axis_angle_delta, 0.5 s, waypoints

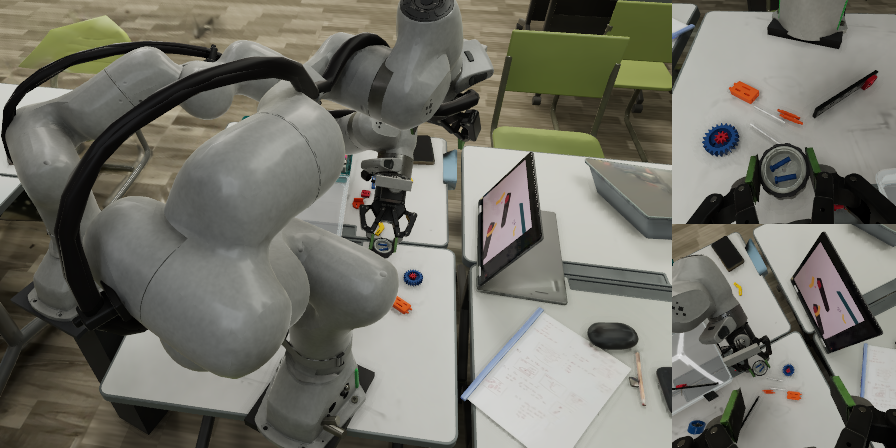R 345 -363 393, 47 1 -88, 0 -100 -1, 87. L 353 -271 46, -76 -24 -60, -38 92 11, 51. Camera -476 -591 962, 64 34 -69, 48 -88 0

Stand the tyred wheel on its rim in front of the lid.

right gripper: 8.7
left position: -5.9 3.5 1.8; rotation: 0.72 -0.03 0.69 34.1; gripper: 1.0
